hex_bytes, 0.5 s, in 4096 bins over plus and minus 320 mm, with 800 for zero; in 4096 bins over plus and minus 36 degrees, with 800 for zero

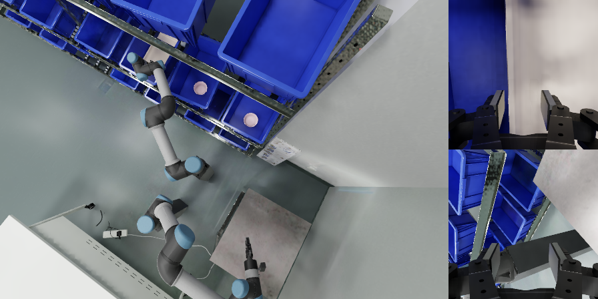R 144 1248 -348, -6 57 82, 4 82 -57, 47. L -620 1471 978, 16 95 26, 49 -30 82, 35. Camera 1509, 0 98 19, 100 0 0

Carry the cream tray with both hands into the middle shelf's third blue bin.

8008008008008008007407BC8555D280080080095E
